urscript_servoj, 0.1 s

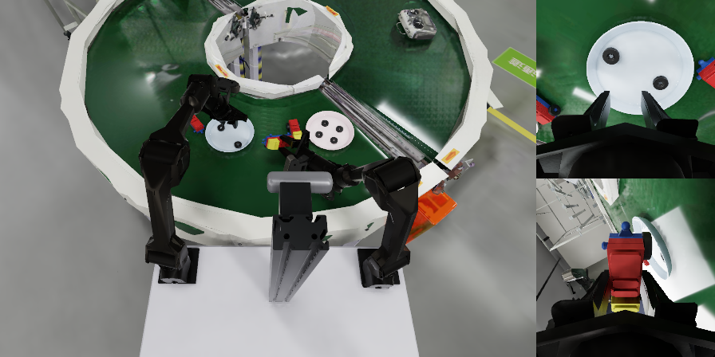R joints 28 112 -40 -24 -57 -53, 383 -7 106, 67 72 -21, -44 15 -88, 31. L joints -14 120 -103 -8 66 9, 461 170 94, 22 -16 -96, 31 95 -9, 37. Camera -191 30 936, 47 0 -88, 3 -100 1
servoj([0.4884, 1.9538, -0.6920, -0.4135, -0.9864, -0.9282]) # right
rq_move(163) # right
servoj([-0.2359, 2.0967, -1.8049, -0.1388, 1.1434, 0.1563]) # left
rq_move(144) # left

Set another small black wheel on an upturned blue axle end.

servoj([0.4970, 1.9563, -0.6858, -0.3898, -0.9912, -1.2078]) # right
rq_move(210) # right
servoj([-0.2021, 2.1618, -1.8832, -0.0705, 1.1230, 0.0906]) # left
rq_move(145) # left
